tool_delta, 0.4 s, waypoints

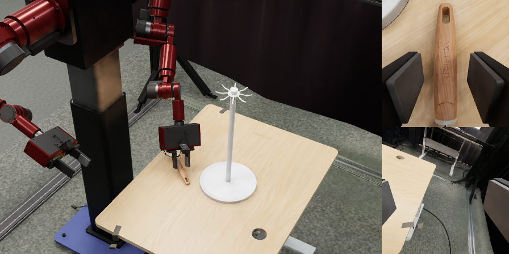R -341 1140 1217, 80 36 -48, -37 -33 -87, 78. L -35 1402 1509, 5 85 -52, -91 -17 -37, 38. Camera 1439, 0 63 78, 100 0 0

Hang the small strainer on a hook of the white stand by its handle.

L501500516500500500499
